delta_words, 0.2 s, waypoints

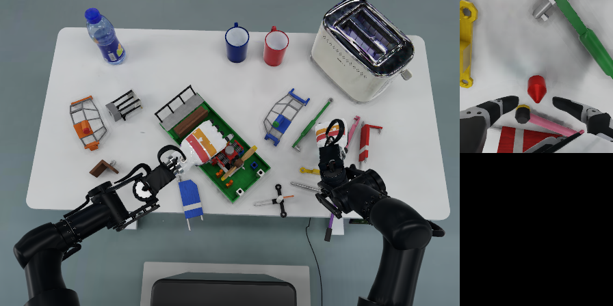R 282 984 325, 25 97 6, -13 -3 99, 35, tips -8 103 205, -9 161 209, -16 119 145, -37 123 145, -55 128 144. L -25 911 299, 32 89 32, 68 -45 58, 43, tips -16 113 185, -12 184 187, 1 134 131, 21 141 129, 39 150 128. Camera 1023, 0 96 29, 100 0 0

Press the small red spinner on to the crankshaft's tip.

R right 1 down 6 away 1 tipaway 0 close 1t500501500i500499500m500500500 L right 0 close 43t500499500i500499500
